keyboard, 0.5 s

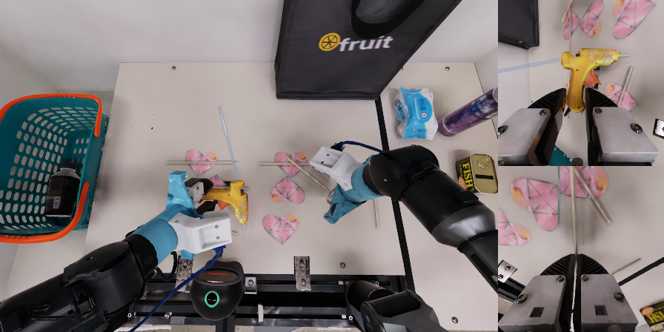R 203 540 84, -1 100 2, 65 -1 76, 4. L -93 484 72, 30 80 52, 3 53 -85, 31. Camera 585, -1 96 28, 100 1 0

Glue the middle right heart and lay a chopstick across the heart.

R> a27 w13 q20 x4 L> a1 x31
